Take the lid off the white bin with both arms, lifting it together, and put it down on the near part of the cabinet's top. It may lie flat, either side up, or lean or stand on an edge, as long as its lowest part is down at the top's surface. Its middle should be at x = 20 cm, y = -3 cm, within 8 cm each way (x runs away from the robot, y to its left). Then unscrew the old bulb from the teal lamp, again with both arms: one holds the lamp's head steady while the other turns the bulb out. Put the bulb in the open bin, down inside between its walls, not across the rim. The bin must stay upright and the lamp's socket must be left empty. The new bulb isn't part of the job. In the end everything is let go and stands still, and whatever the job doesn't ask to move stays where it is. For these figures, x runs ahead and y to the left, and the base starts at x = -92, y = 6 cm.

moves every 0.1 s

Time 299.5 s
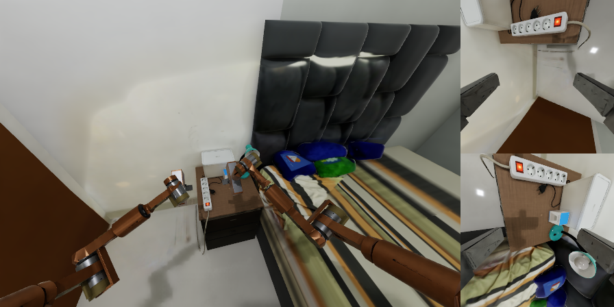C539 R502667392488586549478450584083e575630307 L439667376488586549521550416084e390641290 E500538

B519500498
B519500498
B519500498
B518500498
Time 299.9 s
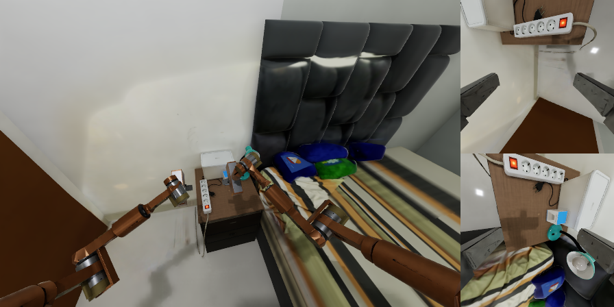C539 R502667392488586549478450584083e575630307 L439667376488586549521550416084e390641290 E500538

B518499499
B518499499
B518499498
B519499498
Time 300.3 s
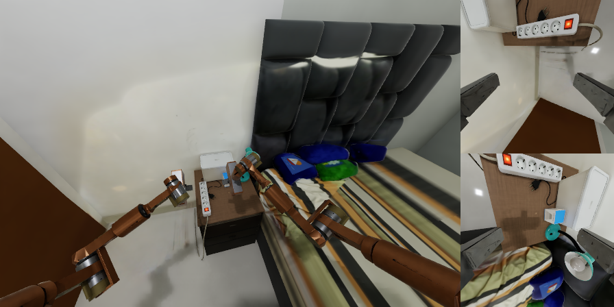C539 R502667392488586549478450584083e575630307 L439667376488586549521550416084e390641290 E500538

B519500498
B519500499
B519500498
B519499498
